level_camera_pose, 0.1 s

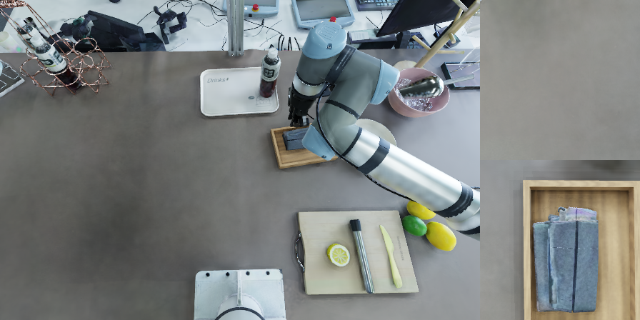R 171 660 390, 0 100 0, 17 0 -99, 23. L -846 582 271, -11 99 -1, 99 11 1, 88. Camera 810, 0 93 36, 100 0 0
R543665347500600500517500401023 L289646318489599499599511501088

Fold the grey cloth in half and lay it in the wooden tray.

R538662345500600500517500401023
